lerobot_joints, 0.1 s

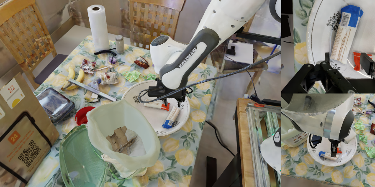R joints -20 26 -1 -131 -3 142 77, 423 -173 94, -26 6 -96, 96 -9 -26, 58. Camera 441 465 902, 13 -63 -76, -98 -21 0
{"j1.pos": -19.8, "j2.pos": 25.6, "j3.pos": -1.5, "j4.pos": -130.6, "j5.pos": -3.4, "j6.pos": 141.5, "j7.pos": 76.9, "grip.pos": 65}

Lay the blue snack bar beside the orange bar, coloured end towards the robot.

{"j1.pos": -18.7, "j2.pos": 26.3, "j3.pos": -1.5, "j4.pos": -131.0, "j5.pos": -1.0, "j6.pos": 143.2, "j7.pos": 82.9, "grip.pos": 66}
